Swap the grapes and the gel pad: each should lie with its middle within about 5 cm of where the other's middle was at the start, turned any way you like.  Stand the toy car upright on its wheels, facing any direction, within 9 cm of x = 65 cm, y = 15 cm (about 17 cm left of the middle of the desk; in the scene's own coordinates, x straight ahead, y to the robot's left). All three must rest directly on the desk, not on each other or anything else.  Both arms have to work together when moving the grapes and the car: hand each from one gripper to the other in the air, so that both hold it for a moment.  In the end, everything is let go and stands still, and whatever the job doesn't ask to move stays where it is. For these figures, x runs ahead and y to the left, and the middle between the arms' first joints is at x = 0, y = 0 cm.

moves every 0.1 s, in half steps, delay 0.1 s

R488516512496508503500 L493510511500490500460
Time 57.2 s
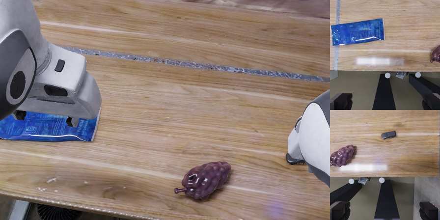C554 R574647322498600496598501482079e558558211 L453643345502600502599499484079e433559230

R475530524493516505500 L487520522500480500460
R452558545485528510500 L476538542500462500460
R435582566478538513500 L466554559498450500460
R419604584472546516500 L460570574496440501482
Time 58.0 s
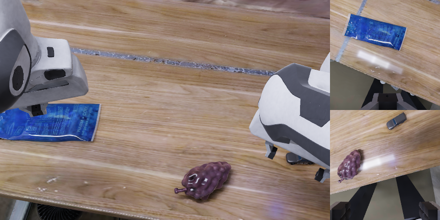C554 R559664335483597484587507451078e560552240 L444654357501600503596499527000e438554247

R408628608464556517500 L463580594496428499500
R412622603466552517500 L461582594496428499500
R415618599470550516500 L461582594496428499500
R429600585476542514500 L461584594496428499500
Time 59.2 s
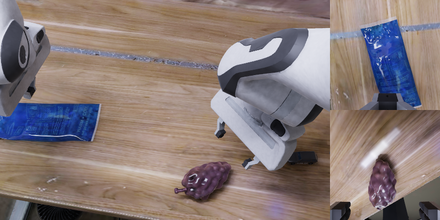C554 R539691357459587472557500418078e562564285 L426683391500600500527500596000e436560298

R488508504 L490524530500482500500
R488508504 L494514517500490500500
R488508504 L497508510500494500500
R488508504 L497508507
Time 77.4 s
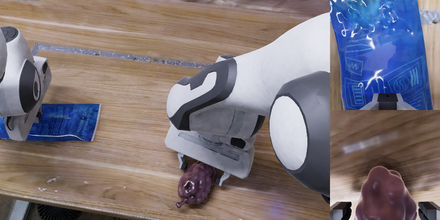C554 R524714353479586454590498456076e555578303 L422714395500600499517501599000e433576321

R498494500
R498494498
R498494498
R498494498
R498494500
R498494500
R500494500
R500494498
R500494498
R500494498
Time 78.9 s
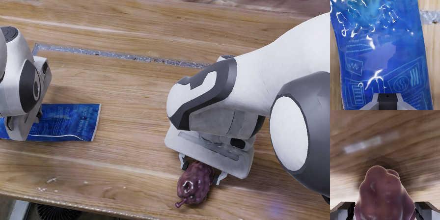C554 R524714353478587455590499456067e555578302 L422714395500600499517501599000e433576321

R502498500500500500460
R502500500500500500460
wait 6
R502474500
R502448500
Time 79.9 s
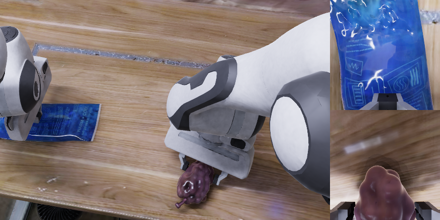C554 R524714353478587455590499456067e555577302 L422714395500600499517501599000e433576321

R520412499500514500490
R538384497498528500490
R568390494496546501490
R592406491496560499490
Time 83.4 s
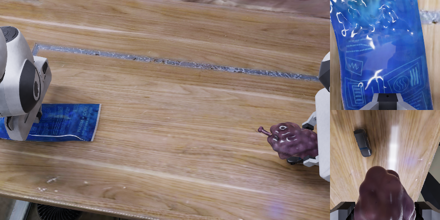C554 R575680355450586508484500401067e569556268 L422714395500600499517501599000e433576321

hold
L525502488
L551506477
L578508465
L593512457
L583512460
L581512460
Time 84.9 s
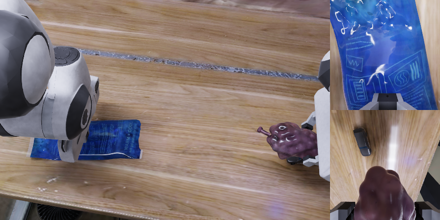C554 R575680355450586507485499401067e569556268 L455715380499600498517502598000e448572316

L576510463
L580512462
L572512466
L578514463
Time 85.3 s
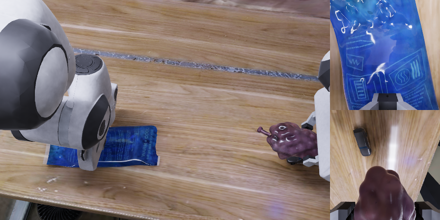C554 R575680355450586507485499401067e569556268 L466715375499600498518502598000e453571314

L581514462
L572516466
L576514463
L579516460
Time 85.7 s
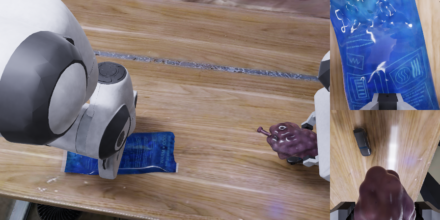C554 R575680355450586507485499401067e569556268 L477715370499600498518502598000e458570312

L572516466
L578514463
L581512462
L572512466
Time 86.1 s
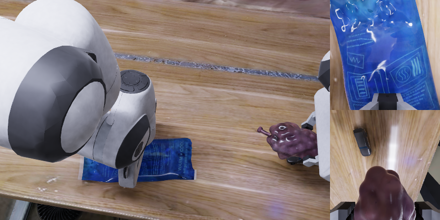C554 R575680355450586507485499401067e569556268 L489715365499600498518502598000e464570309

L578512465
L580514464
L573516471
L579518471
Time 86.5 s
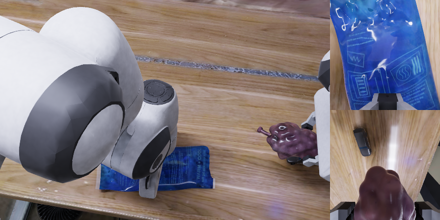C554 R575680355450586507485499401067e569556268 L500715359499600499518502598000e469570306

L585520472
L578520479
L584522478
L580522481
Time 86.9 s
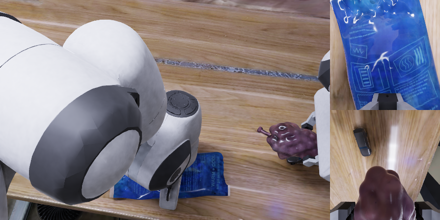C554 R575680355450586507485499401067e569556268 L510715353499600499518501598000e473571302

L578524483
L559526492
L552528495
L544528496
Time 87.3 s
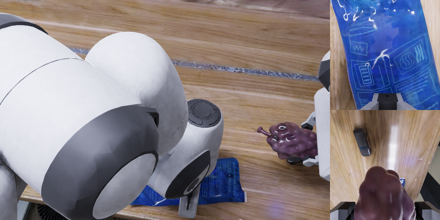C554 R575680355450586507485499401067e569556268 L520715349499600500518500598000e477571300

L542528496
L542530494
L540528496
L536528497
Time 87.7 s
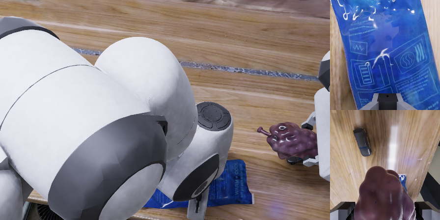C554 R575680355450586507485499401067e569556268 L524715347500600500518500598000e479572299

L534528497
L532528497
L532530497
L528530498
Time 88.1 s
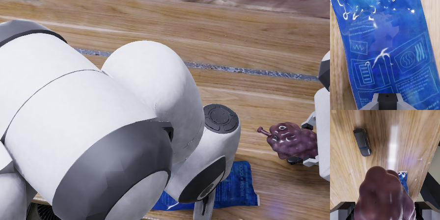C554 R575680355450586507485499401067e569556268 L527715346500600500518500598000e481573298

L522530501
L518530501
L515530504
L500500500500500500500
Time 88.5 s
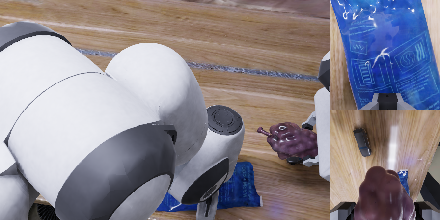C554 R575680355450586507485499401067e569556268 L528715346499600500518500598000e481573298

hold
hold
hold
hold
hold
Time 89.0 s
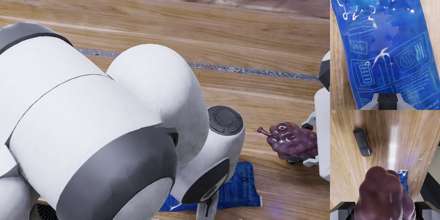C554 R575680355450586507485499401067e569556268 L528715346499600501518499598000e482573298

hold
hold
L500476500
L500450500
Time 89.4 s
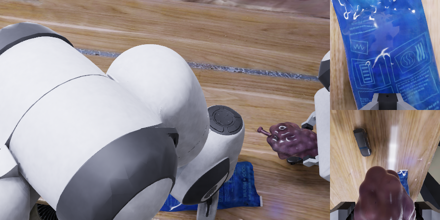C554 R575680355450586507485499401067e569556268 L528715346499600500517500599000e481572297

L503424510497502480540
L506406517494502460540
L506406525490502443540
L499412535493500434540
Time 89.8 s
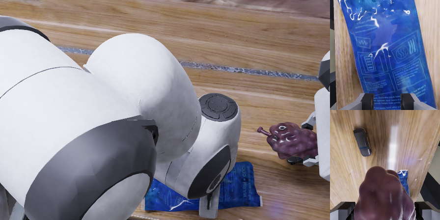C554 R575680355450586507485499401067e569556268 L530707346510599496517502599038e475569297

L498416545494500432533
L505416548496500432520
L531394550498502444500
L558370550498502456500
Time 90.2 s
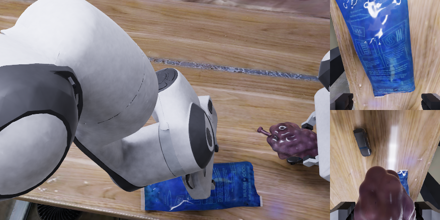C554 R575680355450586507485499401067e569556268 L530695351543590491516502599077e460564300

L586350550500502472500
L599340544502502484500
L609352527503500492500
L613370514
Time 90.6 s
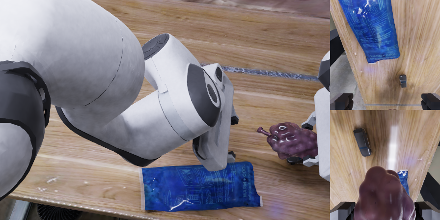C554 R575680355450586507485499401067e569556268 L541675357557582490518500598077e456560295

L600404504
L587430500
L553462505
L526482510
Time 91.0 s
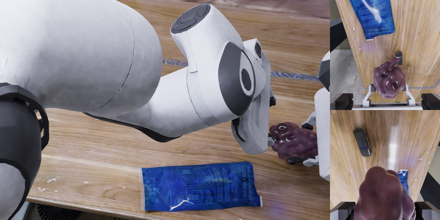C554 R575680355450586507485499401067e569556268 L556660356558581490518499598077e457559290

L510494517
L505498518
L503498518
L505498518
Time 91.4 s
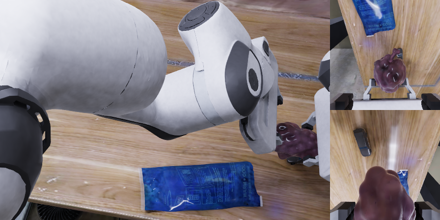C554 R575680355450586507485499401067e569556268 L558659355558581490518499598077e458559290

L505498518
L505498518
L505498518
L505498518
L505498518
L504500514
L501502510
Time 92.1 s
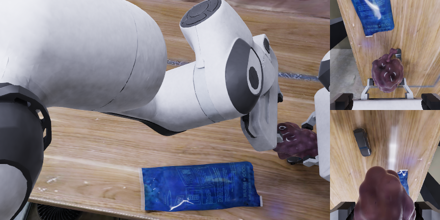C554 R575680355450586507485499401067e569556268 L558658357557582491517499598077e458559291

L503502504
hold
L501498496
L501498496
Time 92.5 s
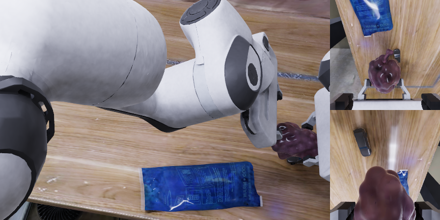C554 R575680355450586507485499401067e569556268 L558659358557582490517500599077e458560293

L501498496
L499498494
L499498494
L499498494
L499498494
L499498494
L499498496
L499498496
L505526491500496500500
L512554488500492500500
L510554488500492500500
L519564489502492500500
L525562490502492500500
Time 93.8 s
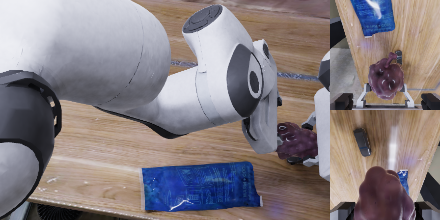C554 R575680355450586507485499401067e569556268 L559664357557582490516501599077e459561295

L527558492504492499500
L523544495504494497500
L524534499504494497500
L525526503504494497500
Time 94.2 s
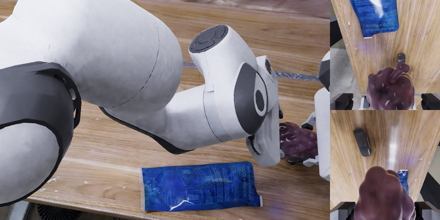C554 R575680355450586507485499401067e569556268 L561672355556582491515501599077e462564300

L525522503504496497500
L523522503
L521522503
L519522505504496497500
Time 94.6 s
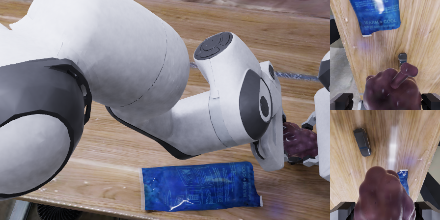C554 R575680355450586507485499401067e569556268 L564675355556582491514502599077e463566302

L519522505504496499500
L517522504
L514518502
L510514503
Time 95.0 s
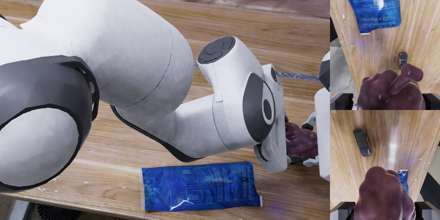C554 R575680355450586507485499401067e569556268 L566677355557582491513502599077e465568304

L507510503
L504508501
L504506501
L504506501
L504506501
L504506501
L504506501
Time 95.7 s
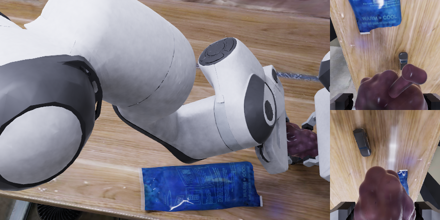C554 R575680355450586507485499401067e569556268 L566677355557582491513502599077e465568305

L504506501
L502504502
hold
hold
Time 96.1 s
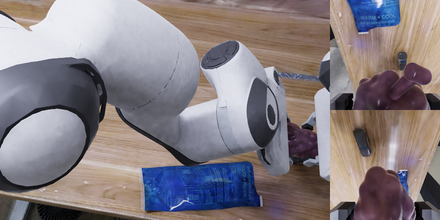C554 R575680355450586507485499401067e569556268 L567678355557582493513500599077e466569305

hold
hold
L498500502500498498460
L500500502500498498460
L500500498500500498460
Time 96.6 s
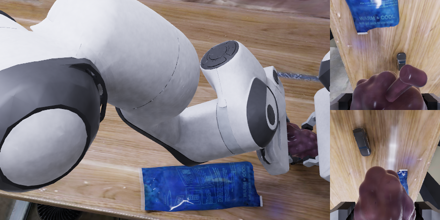C554 R575680354450586507485499401067e569556268 L567678356557582493512500599071e466569305

L500500498500500498460
L500500498500500498460
hold
hold
hold
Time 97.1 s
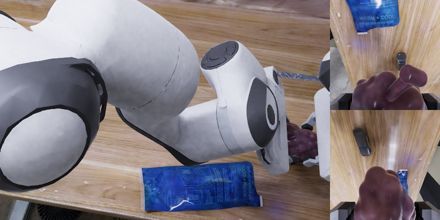C554 R575680354450586507485499401067e569556268 L567678356557582493512500599071e466569305

hold
hold
hold
R500500502500502498514
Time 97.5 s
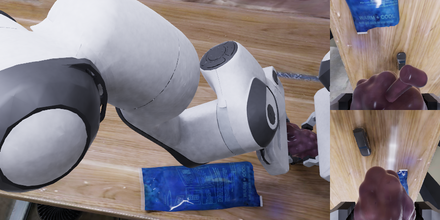C554 R575680354450586507485499401067e569556268 L567678356557582493512499599071e466569305

R500500502500502498512
R500500502500502498511
hold
hold
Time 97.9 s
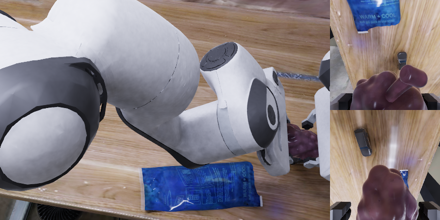C554 R575680355450586507485500401077e569556268 L567678355558581493512500599071e466569305

L496498503
L496498503
R510480497
R523458493
R541426490 L475500506
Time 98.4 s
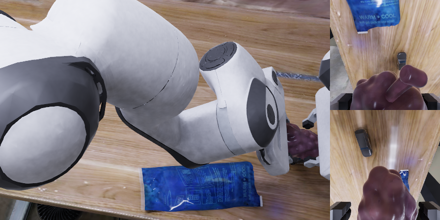C554 R576679355451587508484500401077e569556267 L567678355558581493512500599071e466569305

R557402486 L449502513
R570442498498494502500 L404504524
R579492513499488504500 L369504531
R577568529497482505500 L341500533
